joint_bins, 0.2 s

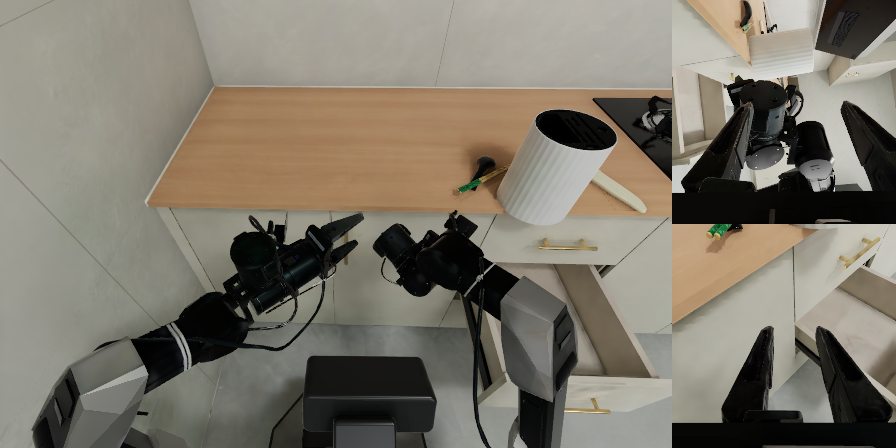R joints 39 114 -108 68 -70 79, 364 -234 207, 67 -65 -35, -72 -69 -9, 36. L joints -46 93 -72 -21 -6 -83, 291 -5 330, 61 -79 0, -11 -8 99, 74. Camera -64 20 753, 66 1 -75, 0 -100 -1

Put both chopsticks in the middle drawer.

129 157 64 160 119 118 88 128 128 128 128 128 128 180
